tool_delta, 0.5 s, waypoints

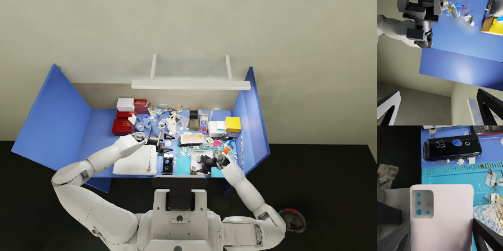R 77 1287 378, -73 69 2, 8 5 100, 71. L -93 1117 472, 99 11 -12, 9 18 98, 89. Camera 1404, 1 88 48, 100 -1 0

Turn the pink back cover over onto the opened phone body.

R457500514501457494495 L497502500500499501501
